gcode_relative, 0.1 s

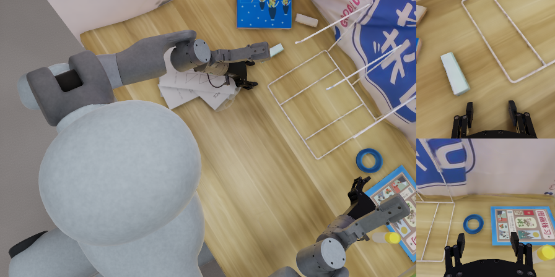R 466 -219 199, 82 13 -56, 15 -99 -1, 71. L 396 213 16, 61 -23 -76, -36 -93 0, 54. Camera 108 -74 1235, 8 14 -99, 88 -47 0

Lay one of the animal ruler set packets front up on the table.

T2 G91 G1 X-4.4 Y2.6 Z-1.0 A-0.1 B0.2 C0.1 S53.7
